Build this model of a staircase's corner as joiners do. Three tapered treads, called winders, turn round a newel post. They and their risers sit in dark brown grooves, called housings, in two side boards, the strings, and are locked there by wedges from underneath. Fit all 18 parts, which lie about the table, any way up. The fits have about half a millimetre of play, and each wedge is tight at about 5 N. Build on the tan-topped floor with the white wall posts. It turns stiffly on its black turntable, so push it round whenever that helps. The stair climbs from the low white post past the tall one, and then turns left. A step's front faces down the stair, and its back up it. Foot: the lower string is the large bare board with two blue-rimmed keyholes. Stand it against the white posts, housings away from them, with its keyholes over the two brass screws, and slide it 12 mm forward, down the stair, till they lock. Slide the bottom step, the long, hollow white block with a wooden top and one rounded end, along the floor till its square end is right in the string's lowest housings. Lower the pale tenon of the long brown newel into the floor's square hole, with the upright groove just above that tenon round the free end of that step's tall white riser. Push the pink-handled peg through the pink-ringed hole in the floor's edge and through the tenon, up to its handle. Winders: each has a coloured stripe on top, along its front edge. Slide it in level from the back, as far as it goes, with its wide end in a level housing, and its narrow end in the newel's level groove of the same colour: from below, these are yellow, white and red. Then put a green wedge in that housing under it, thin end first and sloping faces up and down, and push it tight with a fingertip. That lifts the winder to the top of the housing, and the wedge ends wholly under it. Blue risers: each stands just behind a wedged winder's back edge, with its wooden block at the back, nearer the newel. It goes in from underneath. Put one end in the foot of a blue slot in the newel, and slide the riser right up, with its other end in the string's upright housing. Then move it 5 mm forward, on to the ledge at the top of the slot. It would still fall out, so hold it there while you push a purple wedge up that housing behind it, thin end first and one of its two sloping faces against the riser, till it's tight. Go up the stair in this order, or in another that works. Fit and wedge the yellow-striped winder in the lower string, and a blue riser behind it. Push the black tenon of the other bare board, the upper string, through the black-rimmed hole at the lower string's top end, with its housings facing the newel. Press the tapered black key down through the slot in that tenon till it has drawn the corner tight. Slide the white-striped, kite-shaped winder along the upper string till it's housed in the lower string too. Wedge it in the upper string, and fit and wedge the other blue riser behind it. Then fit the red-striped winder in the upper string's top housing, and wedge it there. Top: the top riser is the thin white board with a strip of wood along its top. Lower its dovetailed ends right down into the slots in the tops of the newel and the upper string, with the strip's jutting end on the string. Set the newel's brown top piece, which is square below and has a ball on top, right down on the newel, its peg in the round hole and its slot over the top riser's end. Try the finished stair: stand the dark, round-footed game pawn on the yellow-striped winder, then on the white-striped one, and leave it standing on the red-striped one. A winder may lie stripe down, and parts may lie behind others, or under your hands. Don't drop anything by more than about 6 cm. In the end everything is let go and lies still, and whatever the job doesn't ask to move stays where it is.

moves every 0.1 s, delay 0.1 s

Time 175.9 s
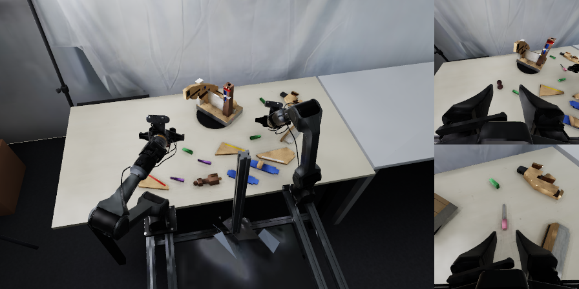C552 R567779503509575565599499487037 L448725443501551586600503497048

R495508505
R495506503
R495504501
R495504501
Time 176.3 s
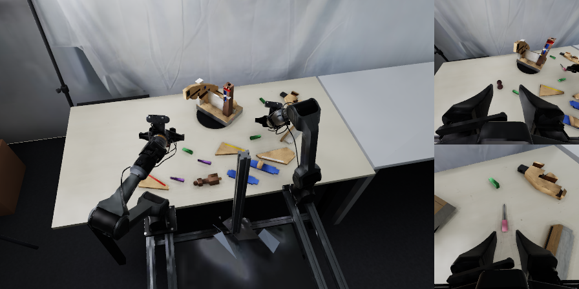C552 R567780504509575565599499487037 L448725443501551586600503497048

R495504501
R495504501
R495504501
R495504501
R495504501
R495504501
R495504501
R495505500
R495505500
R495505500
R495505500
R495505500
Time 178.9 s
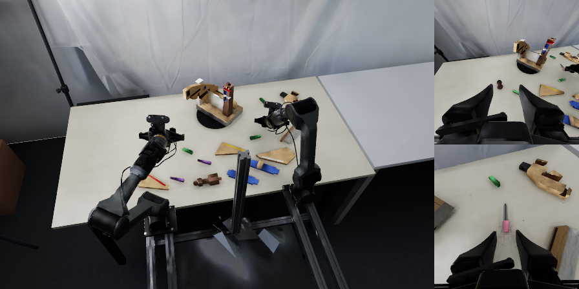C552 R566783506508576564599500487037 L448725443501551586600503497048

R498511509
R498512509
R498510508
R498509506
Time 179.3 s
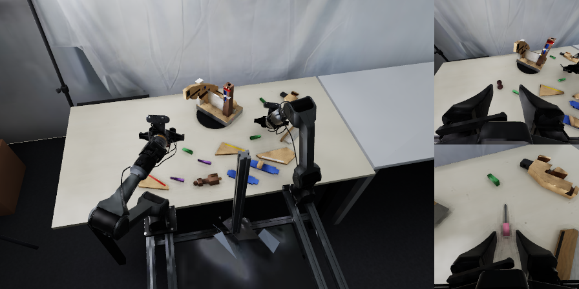C552 R566786508508576564599500488037 L448725443501551586600503497048

R499508506
R501508506500501500500
R501507507
R501505505
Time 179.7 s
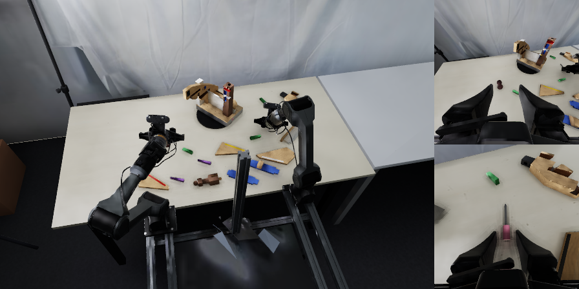C552 R566789509508577563599500487037 L448725443501551586600503497048

R501502504
R501501503
R501501503
R500501503
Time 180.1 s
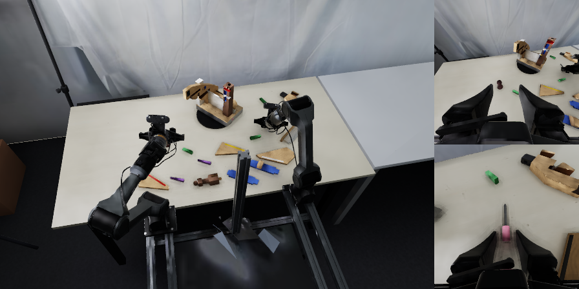C552 R567789510508577563599500487037 L448725443501551586600503497048

R500501502
R500501502
R500501502
R500501502
R500501502
R500500502
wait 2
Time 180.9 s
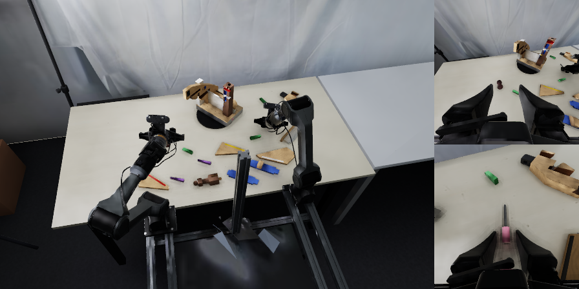C552 R567789510509577564599500487037 L448725443501551586600503497048

hold
hold
R500500500500500500469
R500500500500500500469
R500501500500500500484
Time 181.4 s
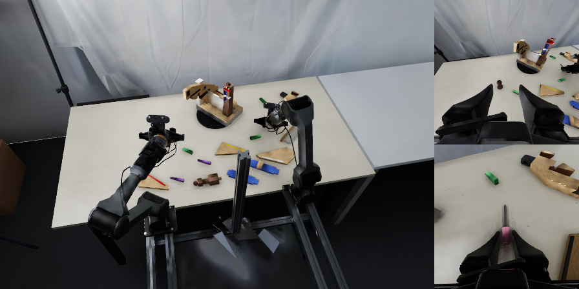C552 R567789510509577564599500487013 L448725443501551586600503497048

R500500500500500500493
R500500500500500500493
R500500500500500500493
R500493499
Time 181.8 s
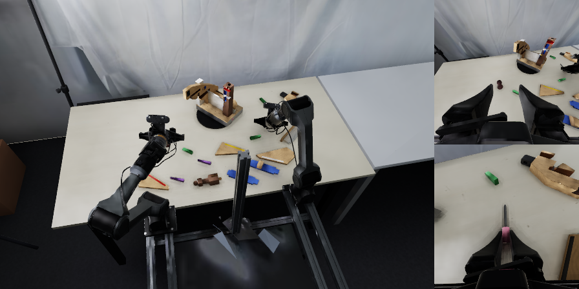C552 R567789510509577564599500487013 L448725443501551586600503497048

R500486499
R502480496500499499490
R504476493501498498490
R506480488503495496490
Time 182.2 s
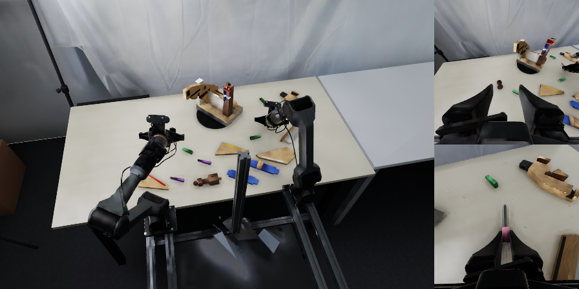C552 R568784510510575565599498487013 L448725443501551586600503497048

R508487482505493494490
R505491479507490494490
R500489480508488495490
R489488488509485498490
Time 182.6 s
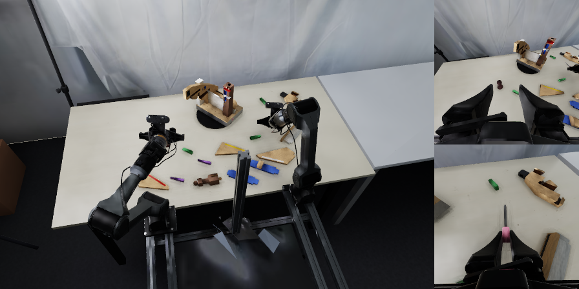C552 R570781505509572569600492495014 L448725443501551586600503497048

R480487495509483500490
R472489504508480502490
R468489509507479502490
R466492508505478502490
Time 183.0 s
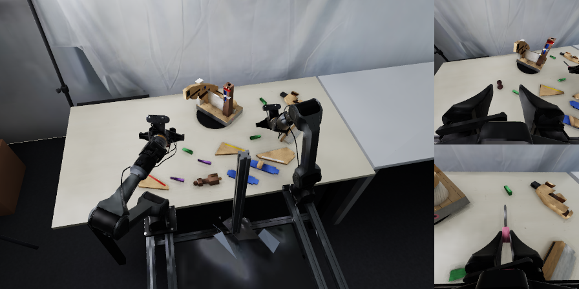C552 R562778505492565576598491518014 L448725443501551586600503497048

R465496507504478502490
R465500502501478502490
R466502499500477502490
R469505494498477501490
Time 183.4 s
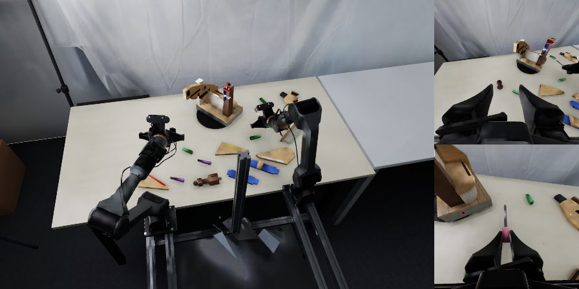C552 R551777506472563572591493542014 L448725443501551586600503497048

R471507490496477501490
R474511485494478499490
R479512483494480499490
R486510486495486499490
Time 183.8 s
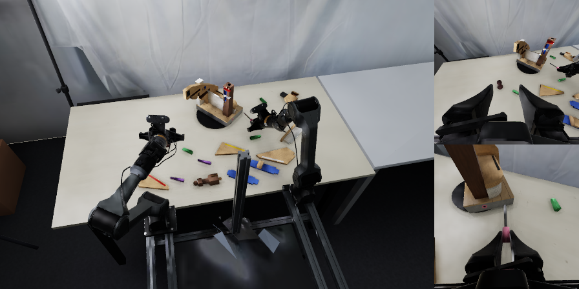C552 R542781502455567559577495564014 L448725443501551586600503497048

R489509489495488499490
R491508491495490498490
R492507492496491498490
R494506493497493499490
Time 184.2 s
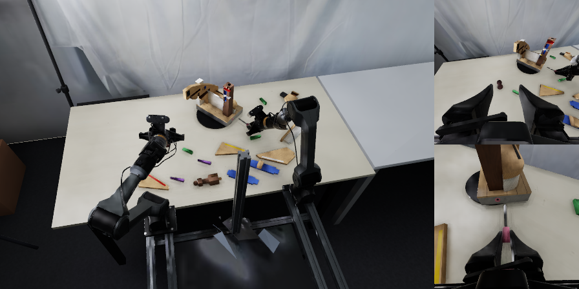C552 R539784499449570549568498574014 L448725443501551586600503497048

R495504498498496499490
R493502502
R492500504
R492501504499499500490
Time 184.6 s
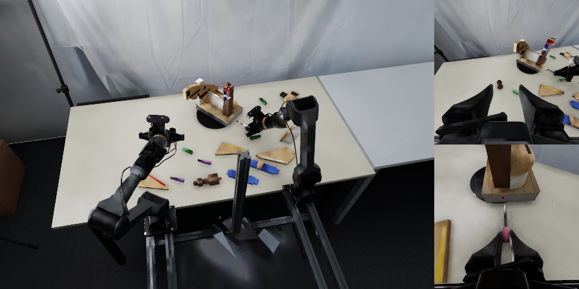C552 R537784499447571546565498576014 L448725443501551586600503497048

R494502503
R497502502
R499502501
R500501500
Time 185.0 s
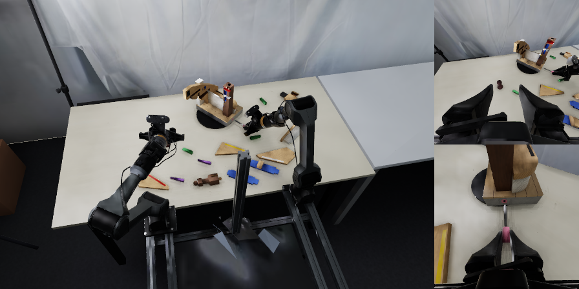C552 R535785500446571545564499577014 L448725443501551586600503497048

hold
hold
R499501501
R497501502499500498490
R496500502
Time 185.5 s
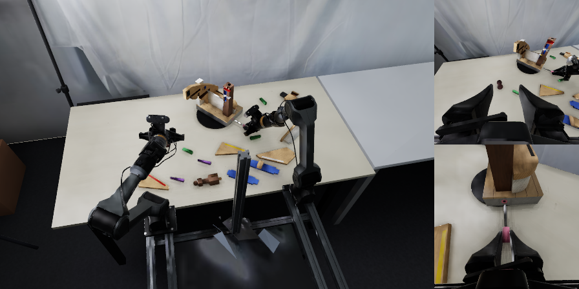C552 R535785500446571545564499577014 L448725443501551586600503497048

R496500502498500497490
R498501501
hold
hold
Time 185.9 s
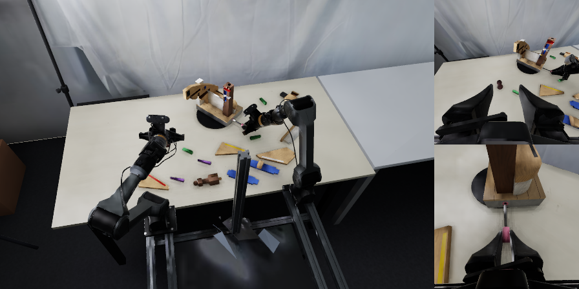C552 R533784500447573543563500577014 L448725443501551586600503497048

hold
hold
R499501502
R497500502
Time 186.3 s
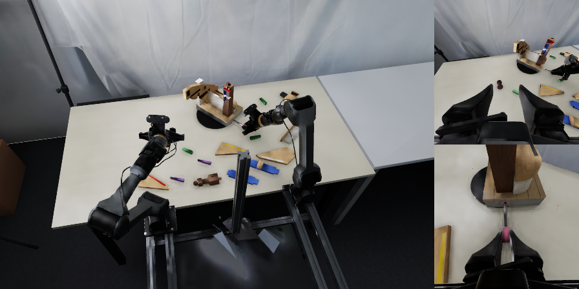C552 R533785501448573544564499577014 L448725443501551586600503497048

R496500503
R495500504
R495500504
R495500504
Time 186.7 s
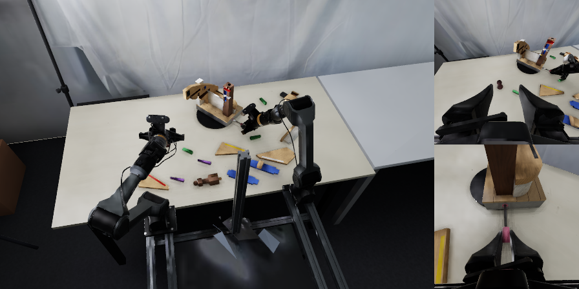C552 R532784502448573544564499577014 L448725443501551586600503497048

R495500504
R494500505
R496500503
R495500503
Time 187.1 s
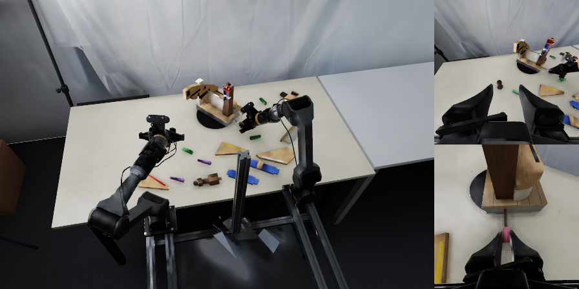C552 R530784503448573544564499577014 L448725443501551586600503497048

R495500504
R495500503
R495499504
R494499504500500501490
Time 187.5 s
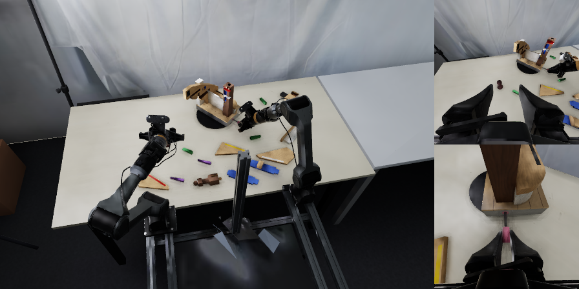C552 R528784505448574544564499577014 L448725443501551586600503497048

R493499505
R495499503
R494499504
R493498505
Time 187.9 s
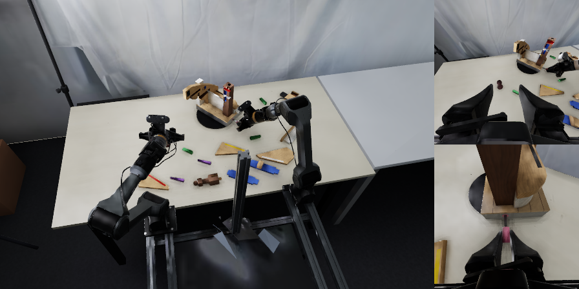C552 R527784506448573544564499577014 L448725443501551586600503497048

R491498506
R500500500
R500500500500500500490
hold
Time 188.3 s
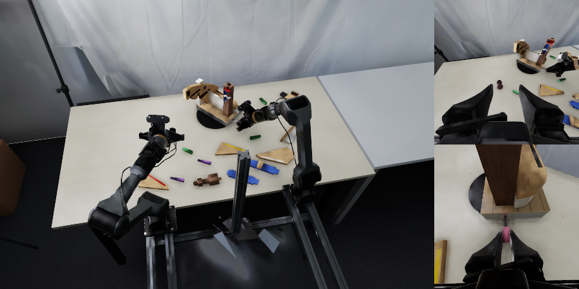C552 R527784506448574543564499577014 L448725443501551586600503497048

hold
hold
R497499501
R497499502
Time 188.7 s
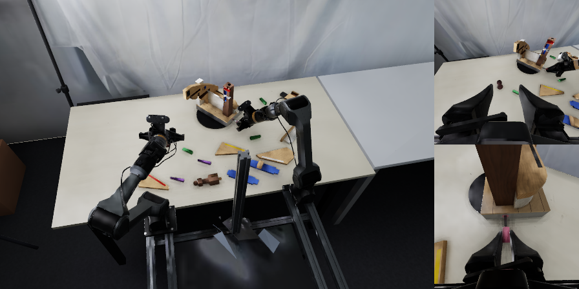C552 R527784506448574543564500577014 L448725443501551586600503497048

R496498503501500501490
R494497504
R492497505
R490496506502500502490
R488495508
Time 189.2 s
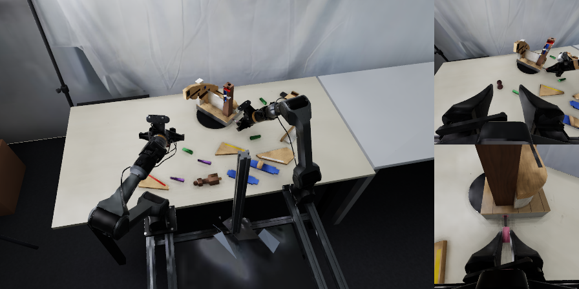C552 R527784506448574543564500577014 L448725443501551586600503497048

R486495509
R488495507
R489494507
R489494506
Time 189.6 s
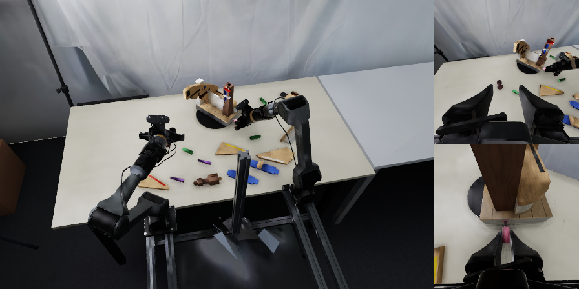C552 R524784508448573544564499577014 L448725443501551586600503497048

R491494505
R491493505
R489493506501499502490
R489493506502499503490
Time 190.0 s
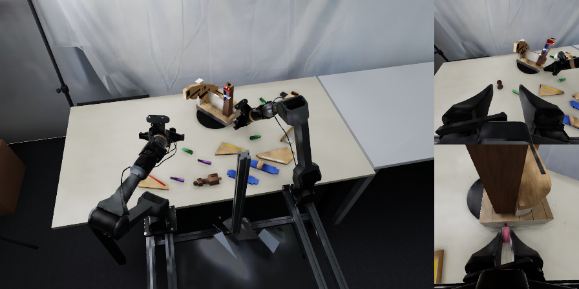C552 R523784509448574544564499577014 L448725443501551586600503497048

R488491506502499503490
R489489504502499503490
R490489503502499503490
R490488504502499503490
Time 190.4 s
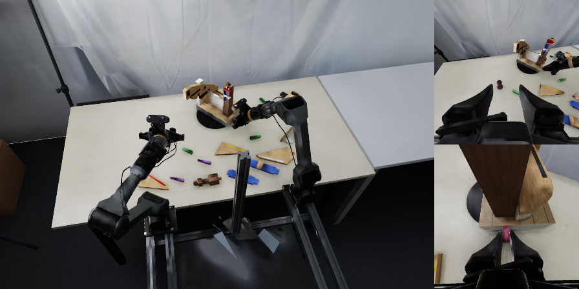C552 R522784510448573544564500577014 L448725443501551586600503497048

R491490503502499502490
R492491503
R494494502
R496496502501500501490
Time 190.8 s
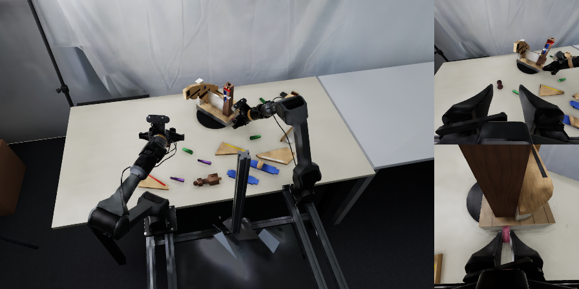C552 R522784510448573544564500577014 L448725443501551586600503497048

R498497501
R499499501500501501490
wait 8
R501500500500500500490
R502502499
R503503498499500499490
R503503497
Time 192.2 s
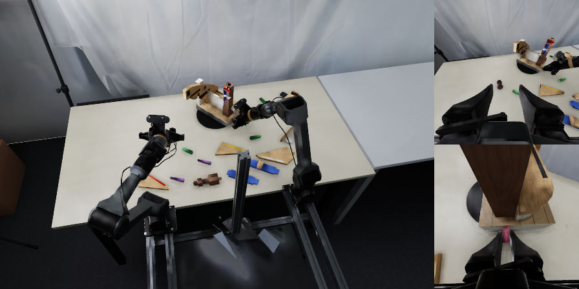C552 R522784510448573544564499577014 L448725443501551586600503497048

R502503497499500499528
R502503497499500499528
R502503497499500499519
R503503498
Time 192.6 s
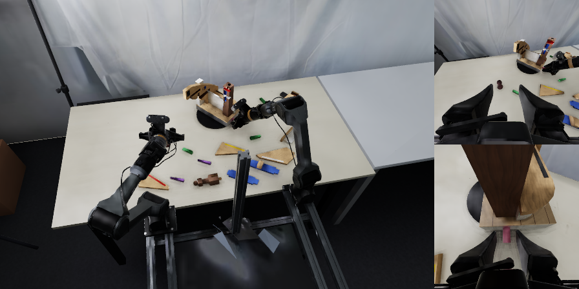C552 R522785510448573543564500577039 L448725443501551586600503497048

R503503498
R503503498
R503503498
R503503498
R504503498
R509496494
R515489489
R520483485
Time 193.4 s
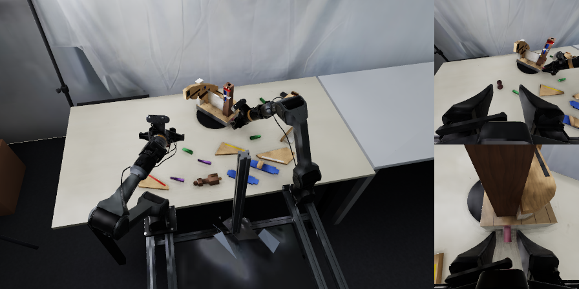C552 R523784508448574543564500577040 L448725443501551586600503497048

R521479485
R515485489
R508493493
R505498495
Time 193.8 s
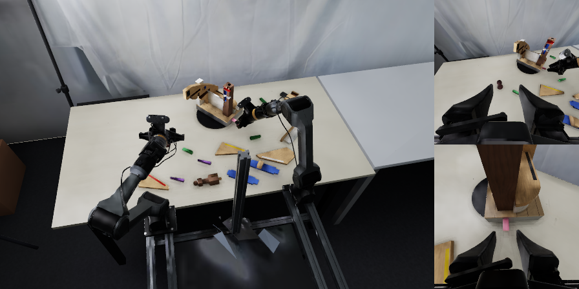C552 R527779506449574544564499577040 L448725443501551586600503497048

R504499496
R504499496
R503499496
R503498496
R503498496
R503499496
R503499496
R503499496
R503499497
R503498497
R503498497
R503498497
R503498497
R503498497
R503499497
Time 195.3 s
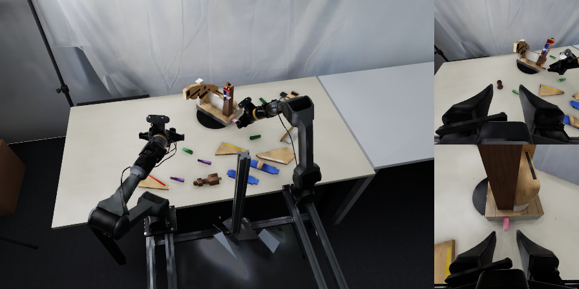C552 R528778505449574543564499577040 L448725443501551586600503497048

R502500498
hold
hold
hold
R504501487500495499519
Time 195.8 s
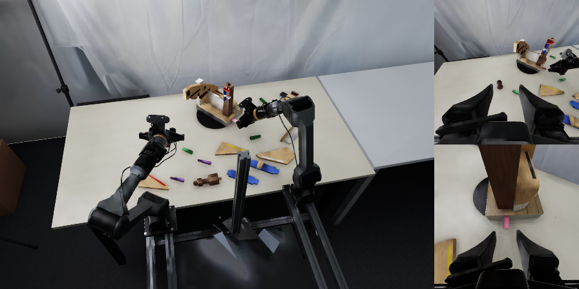C552 R528778505449574543564500577040 L448725443501551586600503497048

R507503475499491498519
R509504465499486498509
R509503460500484498500
R507502463501485499500
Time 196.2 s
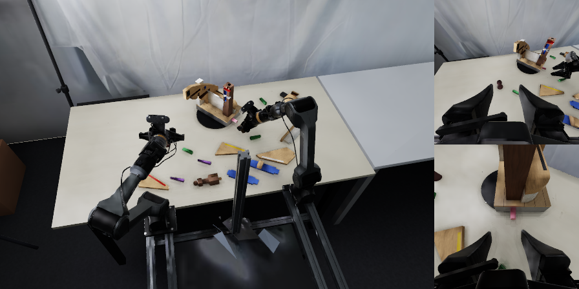C552 R531779495445576535554500584058 L448725443501551586600503497048

R506501462501485499500
R506501461501484500500
R506500462501485501500
R505500460501485502500
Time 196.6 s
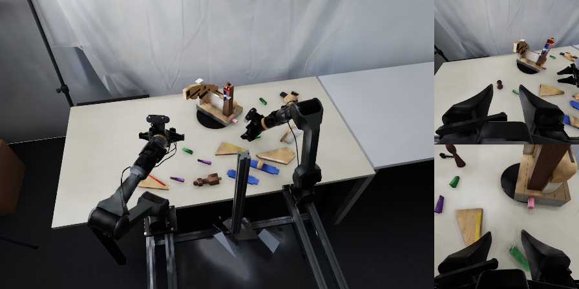C552 R533779484440576527542500591058 L448725443501551586600503497048

R504499461501486502500
R503499465502487502500
R502499475501490502500
R499501479501492502500
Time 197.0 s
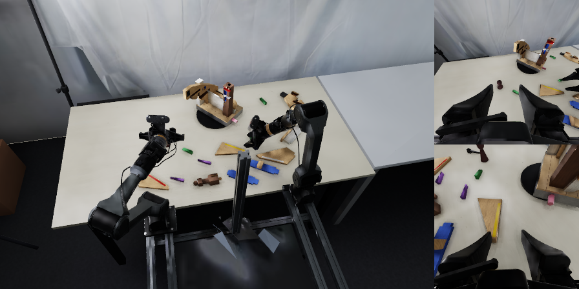C552 R535779470435574518527500596058 L448725443501551586600503497048

R497502482501493502500
R496503483501494502500
R495502486501495502500
R495501491501497502500
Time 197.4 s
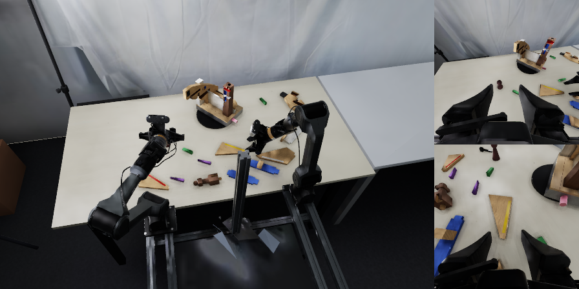C552 R534780465433573514520500598058 L448725443501551586600503497048

R494502495
R493504498
R492506499
R492508499
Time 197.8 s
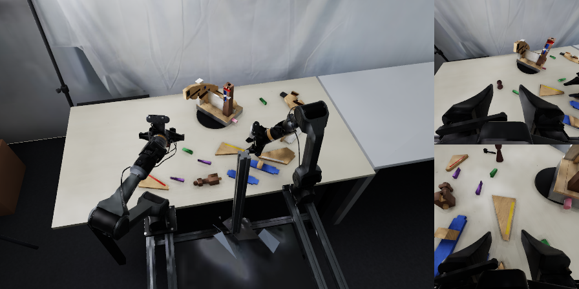C552 R533780464432572514518498598058 L448725443501551586600503497048

R493509498
R496507499
R498506499
R500505499
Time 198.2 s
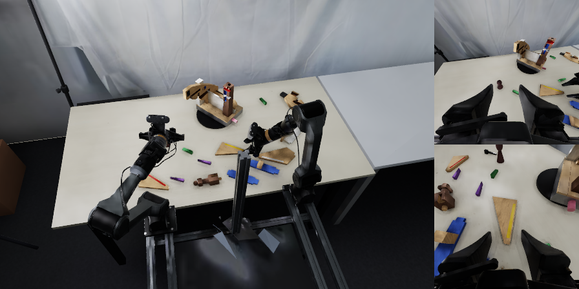C552 R531781464431571514518498598058 L448725443501551586600503497048

R500505499
R500505499
R500505499
R500505499
R500504499
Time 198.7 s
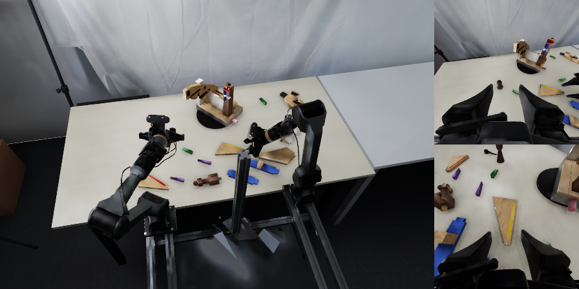C552 R531781464431571514518499598058 L448725443501551586600503497048

R500503500
hold
hold
hold
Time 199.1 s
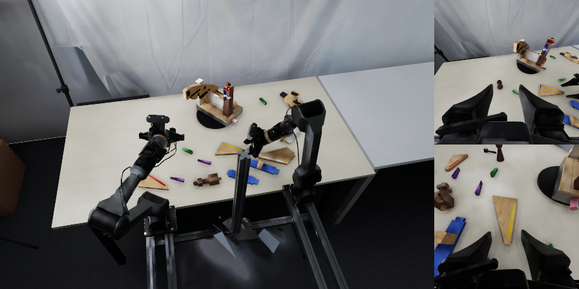C552 R531782464432572513519499598058 L448725443501551586600503497048

hold
R495505501
R491509502
R488511503
R488510505
R490507507
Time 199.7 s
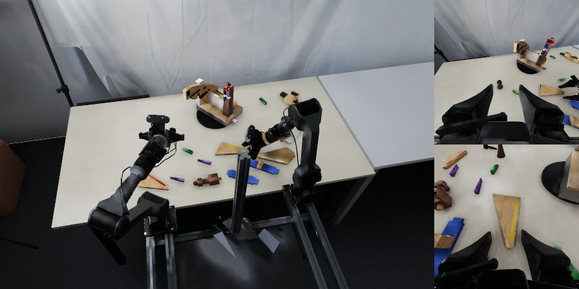C552 R528786463432572512518501598058 L448725443501551586600503497048

R491505507
R493503506
R493503505
R493503505
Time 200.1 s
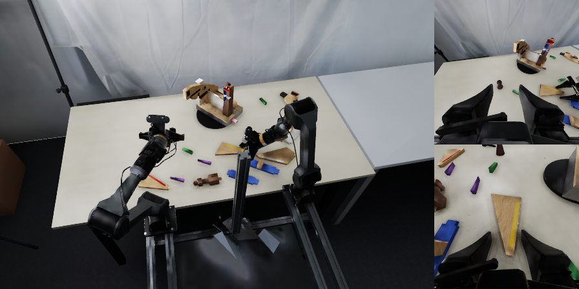C552 R526788464432572513519500598058 L448725443501551586600503497048

R492504505
R494502505
R496499505
R498499503
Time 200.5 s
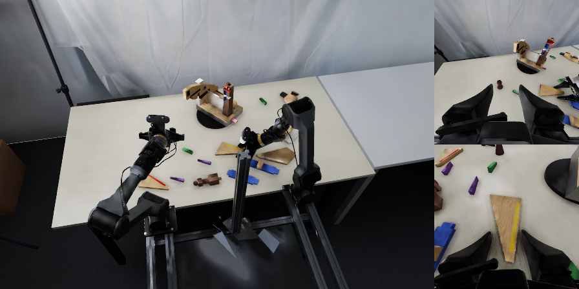C552 R524789464432572513519500598058 L448725443501551586600503497048

R498499503
R498499503
R499499503
R499499503
R499499503
R499499503
R499499503
R499500502
hold
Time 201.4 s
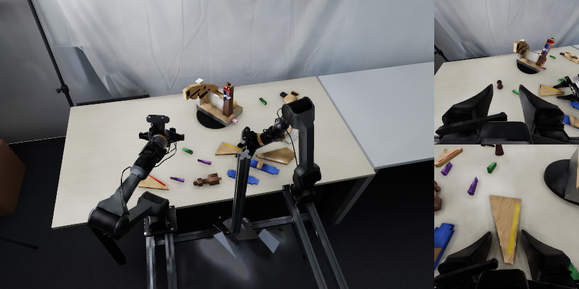C552 R524789465432572513519500598058 L448725443501551586600503497048

hold
hold
R500500501500499501465
R500500501500499501465
R500500500500500501480
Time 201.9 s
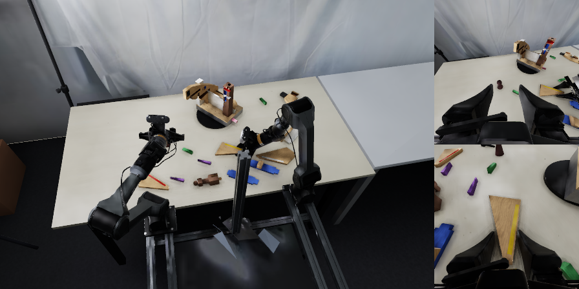C552 R524789465431572513518499598038 L448725443501551586600503497048

R501500499500500500486
R501500500500500500486
R501500499499500500486
R499488501499501501490 L509501507501501494480
